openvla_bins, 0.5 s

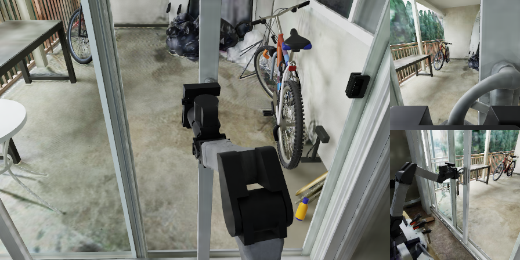R -18 -60 905, -24 -59 77, 97 -9 23, 20. Camera 723, 0 -82 -57

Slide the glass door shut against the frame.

215 130 124 128 151 145 0
